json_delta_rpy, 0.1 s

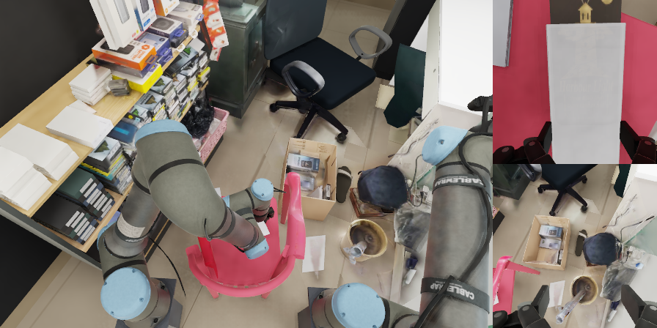R 372 -533 823, 47 -1 -88, -1 -100 1, 87. L 336 -43 298, 1 2 -100, 42 -91 -2, 82. Camera -112 6 1399, 57 0 -82, 5 -100 3

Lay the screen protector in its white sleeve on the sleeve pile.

{"left": {"position": {"x": 5.7, "y": 3.8, "z": 0.1}, "rotation": {"roll": 0.2, "pitch": -0.2, "yaw": 6.4}, "grip": 0.82}}
